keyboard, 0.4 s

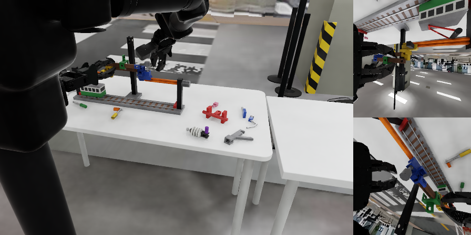R -97 388 1155, -25 77 59, -59 -61 53, 15. L -283 359 1080, 52 0 85, 0 -100 0, 18. Camera 559, 0 50 86, 100 -1 0

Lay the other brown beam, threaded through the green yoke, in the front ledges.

L> f8 w1 x18
